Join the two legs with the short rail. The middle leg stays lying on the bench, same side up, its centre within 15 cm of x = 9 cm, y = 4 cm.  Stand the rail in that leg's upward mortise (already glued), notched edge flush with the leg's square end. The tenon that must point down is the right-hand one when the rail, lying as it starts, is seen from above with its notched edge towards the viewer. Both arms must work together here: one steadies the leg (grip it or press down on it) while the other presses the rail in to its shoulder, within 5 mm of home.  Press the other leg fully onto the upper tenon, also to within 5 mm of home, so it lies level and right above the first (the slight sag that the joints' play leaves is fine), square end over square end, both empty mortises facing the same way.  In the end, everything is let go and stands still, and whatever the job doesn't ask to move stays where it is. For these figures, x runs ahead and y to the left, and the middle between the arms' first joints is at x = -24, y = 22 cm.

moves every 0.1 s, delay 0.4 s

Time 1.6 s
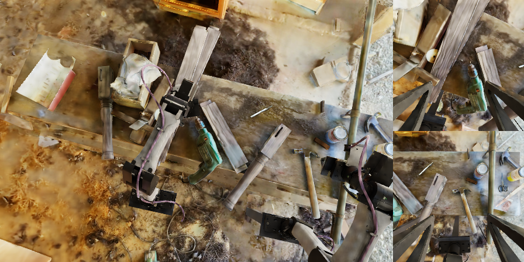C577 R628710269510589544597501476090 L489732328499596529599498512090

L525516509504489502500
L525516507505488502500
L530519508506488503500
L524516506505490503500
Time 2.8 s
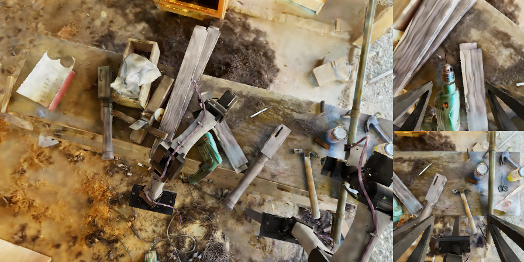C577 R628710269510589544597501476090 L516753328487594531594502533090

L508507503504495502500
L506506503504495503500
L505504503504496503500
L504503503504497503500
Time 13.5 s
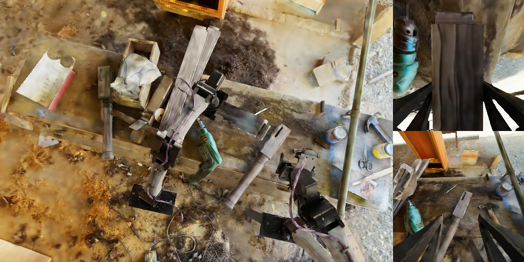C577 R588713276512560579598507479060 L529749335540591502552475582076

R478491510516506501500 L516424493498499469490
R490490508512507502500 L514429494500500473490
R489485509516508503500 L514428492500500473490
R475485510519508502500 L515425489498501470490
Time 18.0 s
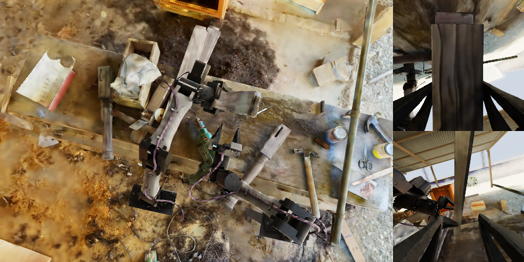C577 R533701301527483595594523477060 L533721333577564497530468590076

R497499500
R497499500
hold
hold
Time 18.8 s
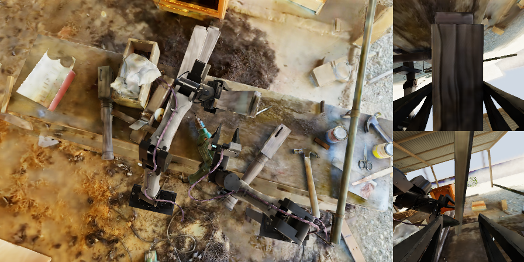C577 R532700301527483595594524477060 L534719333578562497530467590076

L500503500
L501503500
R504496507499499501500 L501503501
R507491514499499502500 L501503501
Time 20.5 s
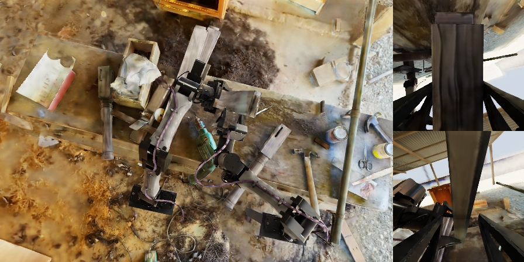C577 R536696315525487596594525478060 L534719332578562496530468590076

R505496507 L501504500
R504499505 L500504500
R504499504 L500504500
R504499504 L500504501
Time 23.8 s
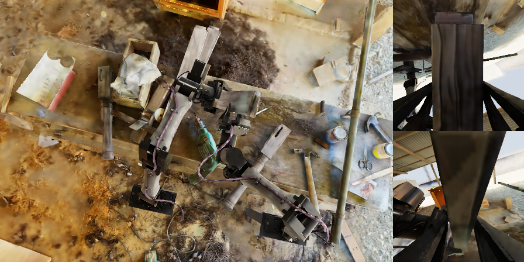C577 R538694319525487596594527480034 L534719332578562496530468590076

R500496499 L500504500500500500515
R500494499 L500504501500500500515
R500491499 L497502501500500500514
R501484499502500502490 L492504502500499503500
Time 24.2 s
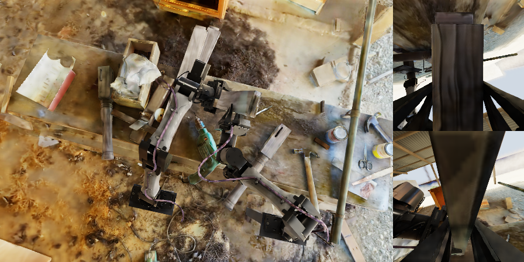C577 R538694319525487596594527480027 L534719332578562496530468590076

R502480498504500504490 L482500503500498505500
R502476498505500505490 L474496505500497506500
R502474497506500506490 L470495506501496507500
R502473497507500506490 L471500506501496507500
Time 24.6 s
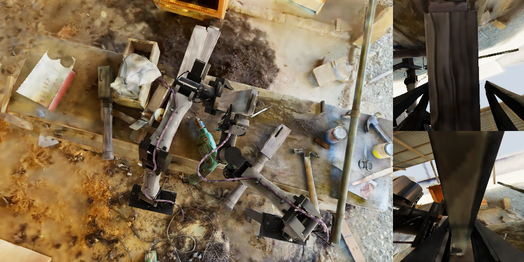C577 R537696319524490596595523479027 L535716331581558494530466589089

R503475496506501506490 L474505505500497508500
R503473496507500507490 L478507502499498508500
R503472496508500507490 L483508501499498508500
R503471495508500508490 L484513501498498509500
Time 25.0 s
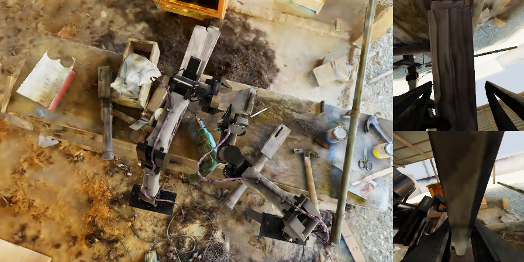C577 R537697320524491597595520478027 L531711332583556494530465589090

R503471495508500508490 L484517502497498509500
R503471495508500508490 L482515503497497509500
R503471495508500508490 L482517505497497509500
R503471495509500508490 L484519505496497509500
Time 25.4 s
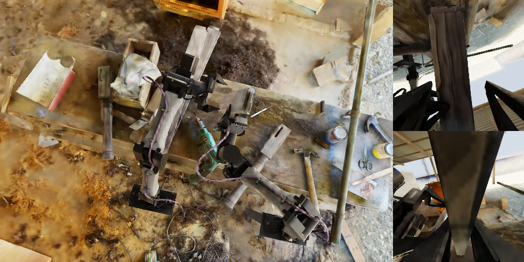C577 R537698320524492597596518478027 L527707332583556496529463588090

R503470495509500509490 L487521505496497509500
R503471495509500509490 L490524505496498509500
R503471496508500509490 L490527505495498509500
R503471496508500509490 L491527506496497509500
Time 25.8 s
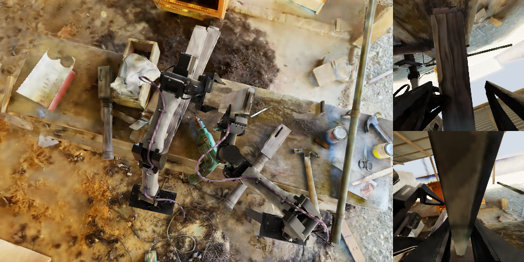C577 R537698320524492597596518478027 L525704332583556496529462588090

R503471495508500509490 L491528507495497509500
R503473495508500508490 L491528507496497509500
R503475495508500508490 L491528507496497509500
R503475495508500508490 L491528507496497509500
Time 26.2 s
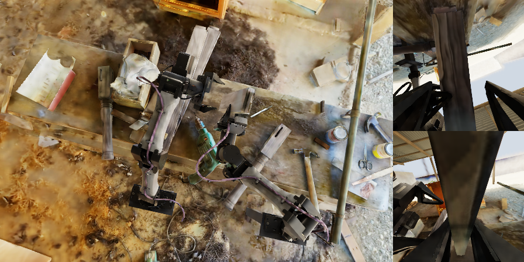C577 R537697320524492597596518478027 L525703331583555496529462588090

R503475495508500508490 L491528507496497509500
R503475495508500508490 L491528508496497509500
R503475495508500508490 L491526507496497509500
R503475495508500508490 L493523506496497508500
R503476495507500507490 L494521505497498508500
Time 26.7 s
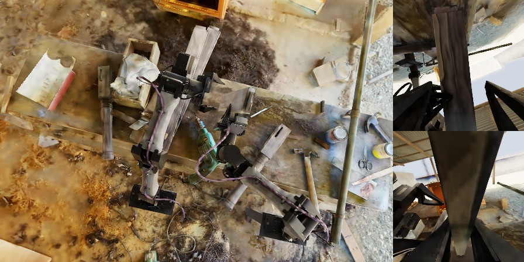C577 R537697320524492597596519478027 L525703331583555496529462588090

R504478496506500506490 L494519505497498507500
R504483497505501505490 L495519505497498507500
R504487497503501504490 L495517505498498507500
R503488497503500503490 L495516505499498506500
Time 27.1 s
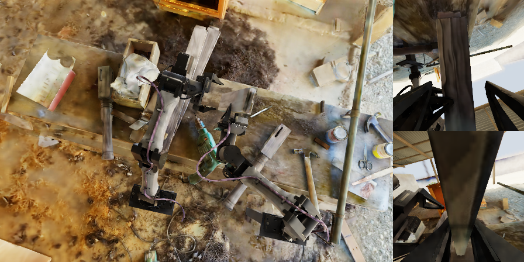C577 R537695320524490597595521478027 L524705331582557496530464588090

R502489497502500503490 L495515505499498506500
R502490497502500502490 L495515506499498506500
R502490497502500502490 L495515506499498506500
R503491497502500502490 L495515506499498506500
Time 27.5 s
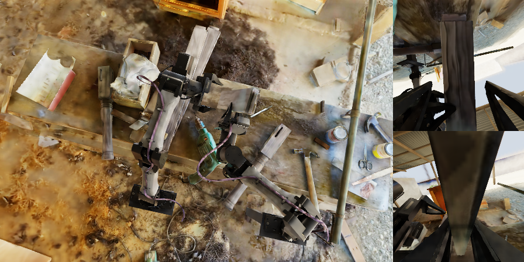C577 R538693320525488596595524479027 L524706331582557495530465589090

R502491497502500502490 L495515505499498506500
R502490497502500502490 L495515505499498506500
R502490497502500502490 L496513505498498505500
R503491497502500502490 L496512504498498505500
R503490497502500502490 L496512504498498505500
R503491497502500502490 L496510504499498504500
R502490497502500502490 L496509503499498504500
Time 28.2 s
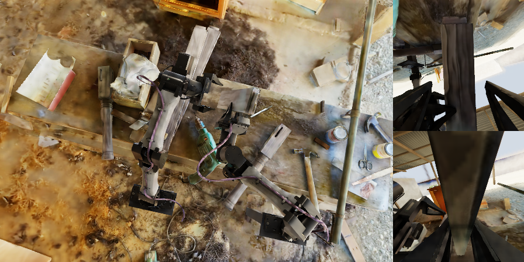C577 R538693320525488596595524479027 L523707332581558496530465589090

R502491497502500502490 L497509503499498504500
R511491496501502501490 L498511504502500504460
R520492494499504500490 L500514505504502504460
R533493491496507498490 L503518506508504504460
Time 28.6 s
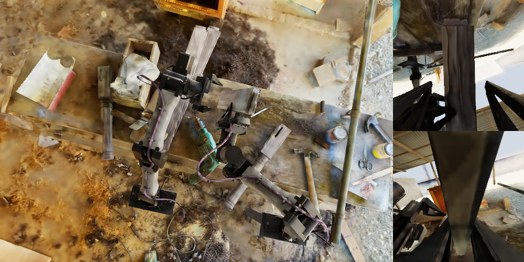C577 R538693320525488596595524479027 L523708332581559495530466589090

R546498489492511495490 L505521507512506504460
R553505490489513493490 L508522507514508504460
R553512490487513492490 L508517506517509503479
R550519491486513491490 L511512505519510502500
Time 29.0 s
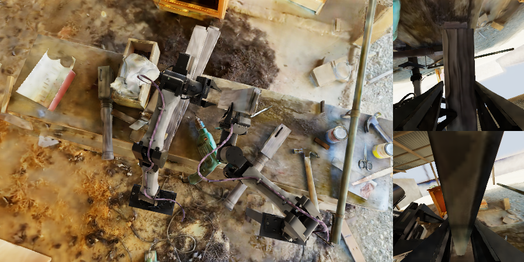C577 R539691319526488596594525478027 L523708332580559495531464588046

R548522490485512490490 L511514503519510503500
R536521493487509492490 L508507503517507502500
R537520492487510492490 L508504503518507502500
R540519491487511492490 L507503502519508502500
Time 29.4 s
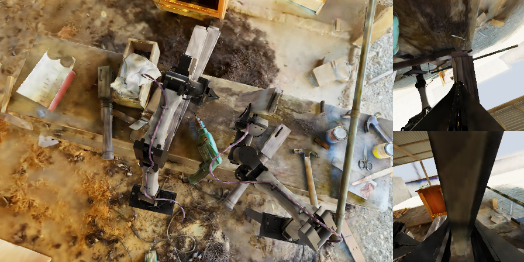C577 R554687316537492593592520465027 L524715334579561495538457582000

R547520489486512491490 L509502502521509502500
R540519490488510492490 L507500501517507502500
R541519489487511492490 L508502501518508502500
R541520489487512492490 L508504501519508501500
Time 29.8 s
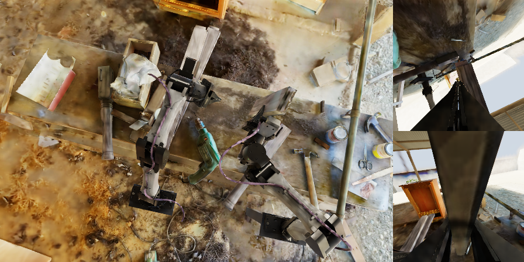C577 R566688314545498589589511455027 L527721335578562496545449574000

R545522488486513491490 L509507500521509502500
R543528488487512492490 L511509499524511502500
R536533488488511493490 L513509501528513501500
R522539490490508494490 L513510501530515501500
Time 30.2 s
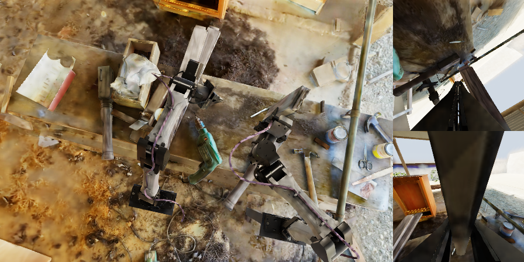C577 R578689312553503585585502447027 L529724335578562497550441563000

R513542492493506496490 L513510501531515501500
R508538493495505497490 L513510501532515501500
R507530495498505499490 L513509500533515501500
R507520496500504500490 L513508500534516501500
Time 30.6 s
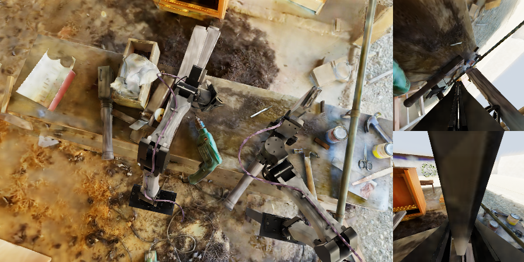C577 R589693310560507580580493440027 L532731333577563497557433547000

R506516497500504500490 L513507500534515501500
R506515497499505499490 L512507499534515500500
R506514497498505499490 L512506498534515500500
R506515497498505499490 L512505498534515500500
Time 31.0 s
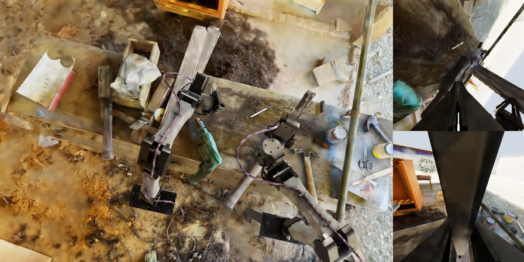C577 R590701309561509579579488440027 L535739331577564499563425522000

R506515497498504498490 L512504499535515500500
R506515497497504498490 L513502498535515500500
R506515497497504498490 L514501497535515500500
R506516497497505498490 L518497497535514500500
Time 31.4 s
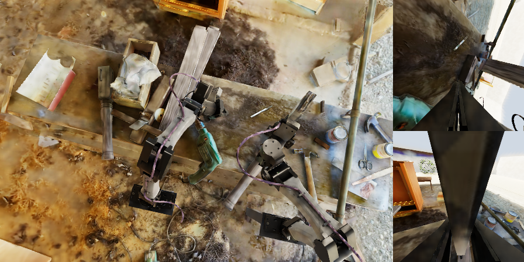C577 R590701309561508579579490440027 L538746327576564502564424494000

R506516497496504498490 L521494497535514500500
R506516497496504498490 L523492497535514499500
R506516497496504498490 L523490497535514499500
R506516497496504497490 L522490496534513499500
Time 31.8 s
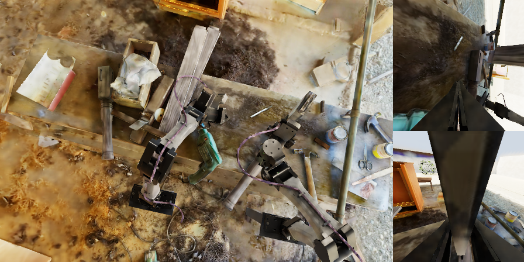C577 R590701309561508579579491440027 L540752323577564505561429466000

R506516497496504497490 L522489495534513499500
R506516497496504497490 L522488494534512499500
R506514497497504497490 L521488493534512498500
R506513497497504497490 L521487492535512498500
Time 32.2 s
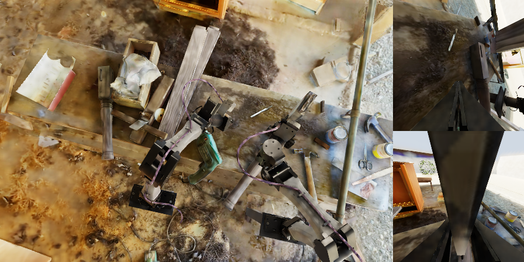C577 R590701309561508579579491440027 L547756318578563508553443437000

R506513497497504498490 L520486492535511497500
R506512497497504498490 L520484492535511497500
R506511497497504498490 L520482491534511497500
R506511497497504498490 L525483490531509496500
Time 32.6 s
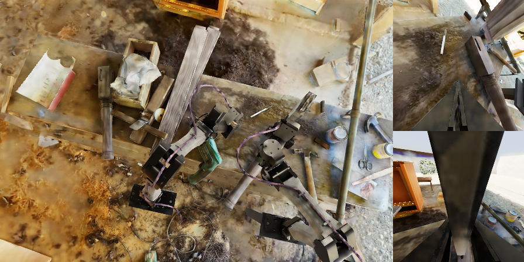C577 R590702309561508579579491440027 L552758313579561511543459420000

R506511498497504498490 L530485488527506496500
R506512497497504498490 L536488486521503496500
R506512497497504498490 L539495486514500496500
R505511497497504498490 L532500492510498497500
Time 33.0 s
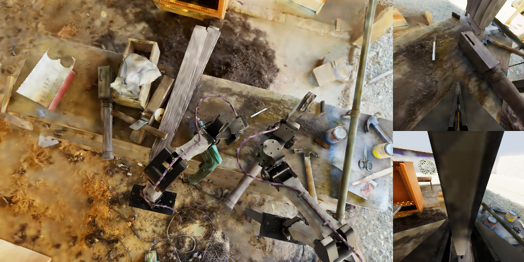C577 R590702309561508579579490440027 L557760307580558514530480407000

R505511497497504498490 L534504494507496498500
R506512497497504498490 L538501494506495497500
R505512497497504497490 L536496497505495496500
R505512497497504497490 L538498492504495496500
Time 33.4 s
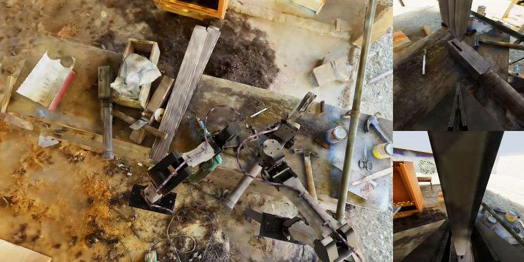C577 R590702309561508579579491440027 L568760298583554515521495402000

R505512497497504497490 L538501491504495496500
R505511497497504498490 L532500495504494496500
R505511497497504498490 L526504495503495497500
R505511498497504498490 L519506497502494499500
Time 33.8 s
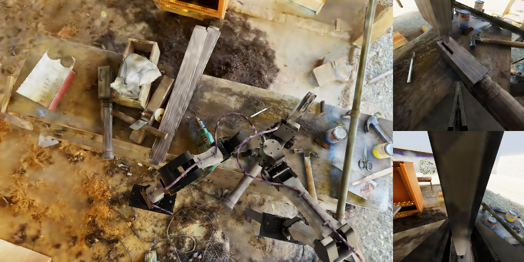C577 R590702309561508579579491440027 L576763294582555515520497402000

R504511499497503498490 L512509502502494500500
R504511499497503498490 L506513504501494501500
R504511499497503498490 L501517502500496502500
R504510499497503498490 L498522501500496504500
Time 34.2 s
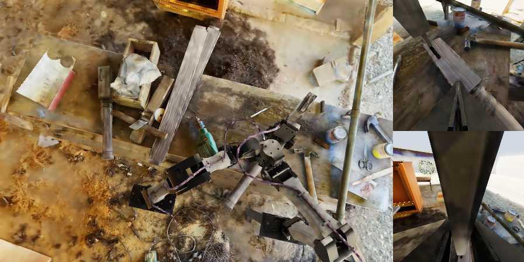C577 R591702309562508578579490439027 L584766289582555516520498402000

R504510499497503498490 L498524501499496505500
R504510499497503498490 L495528500499496506500
R504510499497503498490 L494532499498496507500
R504510499497503498490 L492534498498496508500
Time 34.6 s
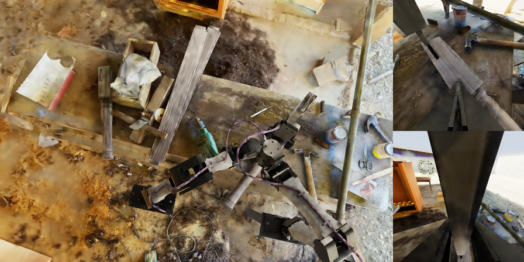C577 R591703309562508578579490439027 L585767289582555517522498402000

R503509499497502498490 L491537497497496509500
R502507498498502499490 L490538497497496510500
R501505498 L488540496497496511500
R501503499 L487543496496496512500
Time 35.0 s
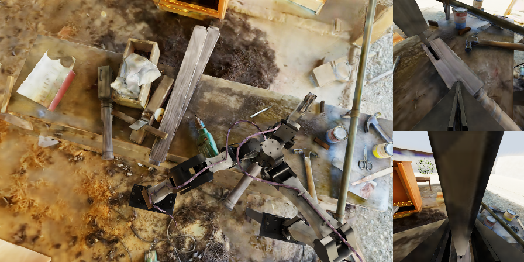C577 R591703309562508578578490438027 L586767289582554518522498402000

R500502499 L486545496496496512500
R500502499 L486545496496496512500
R500502499 L486545495496496513500
R500502499 L486545495496496513500
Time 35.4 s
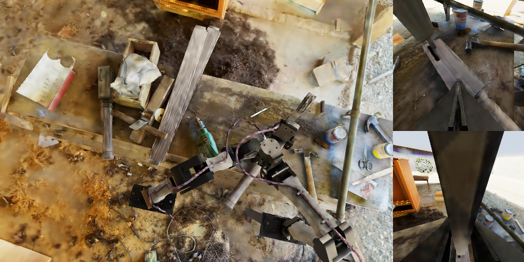C577 R592704308564509577577488437027 L586767289583553518522498402000

R500502499 L486545495496496513500
R500502499 L486545495496496513500
R500502499 L486545495496496513500
R500502500 L486545495496496513500
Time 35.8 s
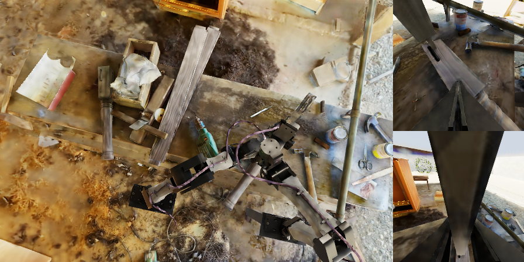C577 R592705308564509576577488437027 L587767289583553518522498402000

L486545495496496513500
L486545495496496513500
L485545495496496513500
R500507500 L485545495496496513500
R501512500 L486545495496496513500
R502516501 L486545495496496513500
R502514502 L485545495496496513500
R501508503503500502490 L485545495496496513500
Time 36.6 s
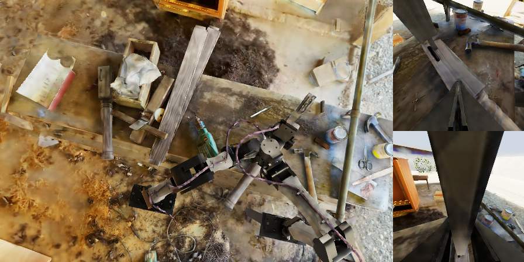C577 R592705308564509576577488437027 L587767289583553518522498402000

R500501502504500502490 L485545495496496513500
R500499502504499502490 L486545495496496513500
R500501502504499502490 L486545495496496513500
R501503502503499502490 L485545495496496513500
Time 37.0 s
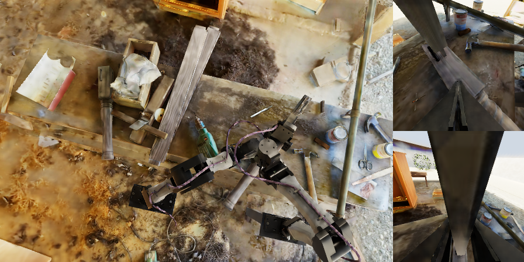C577 R592712308565511576576484437027 L587767289583553518522498402000

R500505503503499502490 L485545495496496513500
R500505503 L485545495496496513500
R500506503 L485545495496496513500
R499506504 L485545495496496513500
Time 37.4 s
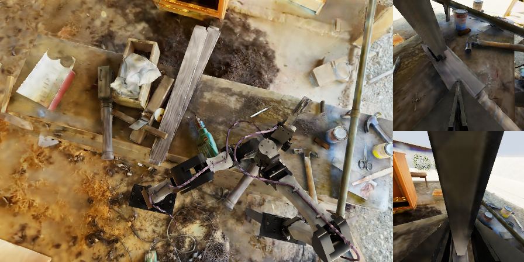C577 R593713308565510576576485437027 L587767289583553518522498402000

R499506504 L485545495496496513500
R499506504 L486545495496496513500
R499506504 L485545495496496513500
R499506504 L485545495496496513500
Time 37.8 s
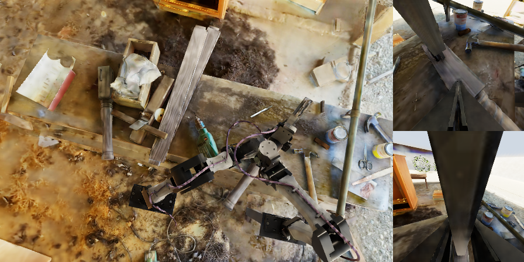C577 R593713308565509575576487436027 L587767289583553518522498402000

R499506504 L485545495496496513500
R499506503 L485545495496496513500
R498506503 L485545495496496513500
R498506503 L485545495496496513500
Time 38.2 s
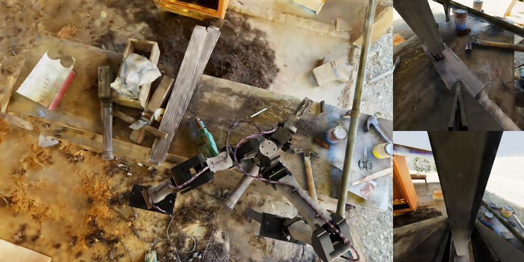C577 R593713308565509575576487436027 L587767289583553518522498402000

R498506503 L485545495496496513500
R498506503 L485545495496496513500
R498506502 L485545495496496513500
R498506502 L485545495496496513500
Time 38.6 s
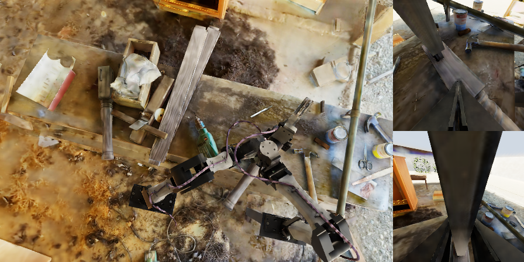C577 R593713308565508575575488436027 L587767289583553518522498402000

R498506502 L485545495496496513500
R498506502 L485545495496496513500
R498506502 L485545495496496513500
R498506502 L485545495496496513500
R498506502 L485545495496496513500
R498506502 L485545495496496513500
R498506502 L485545495496496513500
R498506502 L485545495496496513500
R497503502500498501490 L485545495496496513500
R495501503501498502490 L485545495496496513500
R493498503502497503490 L485545495496496513500
R492495504504497504490 L485545495496496513500
R490492505505496505490 L485545495496496513500
R488489506506496506490 L485545495496496513500
R486487506508495507490 L485545495496496513500
R485484507509495508490 L485545495496496513500
R486483507509495508490 L485545495496496513500
R486483507510495508490 L485545495496496513500
R486483507509495508490 L485545495496496513500
R487483506508495507490 L485545495496496513500
R488482505508496506490 L485545495496496513500
R488482505508496506490 L485545495496496513500
R488482505508496506490 L485545495496496513500
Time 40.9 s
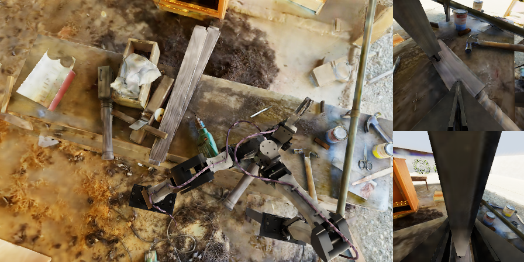C577 R593713309565508575576490435027 L587767289583553518522498402000

R488482505508496506490 L485545495496496513500
R488482505508496506490 L485545495496496513500
R488482504508496506490 L485545495496496513500
R489482504508496507490 L485545495496496513500
R491483503508496506490 L485545495496496513500
R493485501506497504490 L485545494495497513500
R502489497 L485545494495497513500
